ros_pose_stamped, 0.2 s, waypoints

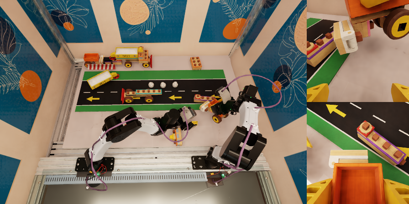R 278 -347 136, 51 42 -75, 59 -81 -5, 51. L 238 -227 71, 37 -88 -30, -93 -38 -4, 66. Camera -166 -1 943, 50 -1 -87, -1 -100 0
right_pose: {position: {x: 0.2783, y: -0.3470, z: 0.1357}, orientation: {x: -0.893, y: -0.281, z: -0.327, w: 0.130}}
right_gripper: {position: 0.0515}
left_pose: {position: {x: 0.2384, y: -0.2269, z: 0.0712}, orientation: {x: 0.661, y: -0.460, z: 0.502, w: 0.317}}
left_gripper: {position: 0.0663}

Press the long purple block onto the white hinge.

right_pose: {position: {x: 0.2726, y: -0.3746, z: 0.1506}, orientation: {x: -0.902, y: -0.241, z: -0.345, w: 0.101}}
right_gripper: {position: 0.0109}
left_pose: {position: {x: 0.2656, y: -0.2414, z: 0.0483}, orientation: {x: 0.633, y: -0.524, z: 0.453, w: 0.346}}
left_gripper: {position: 0.0654}
